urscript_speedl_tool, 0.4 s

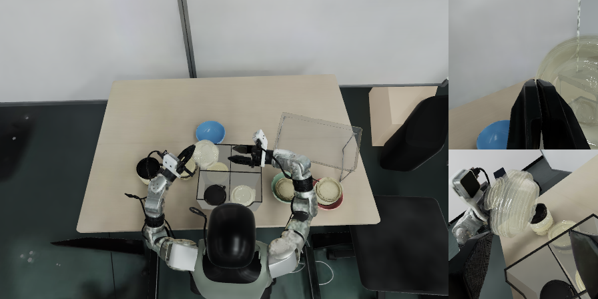R 24 798 447, -97 13 21, 24 52 82, 65. L -113 795 470, 62 -22 75, 78 8 -62, 2. Camera 1078, -1 86 50, 100 1 0

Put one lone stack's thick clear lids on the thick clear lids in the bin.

speedl(in_tool([-0.012, -0.011, 0.023, 0.08, 0.01, 0.03]), a=5) # right
rq_move(51) # right
speedl(in_tool([0.003, 0.008, 0.003, -0.03, 0.18, 0.05]), a=5) # left
rq_move(255) # left
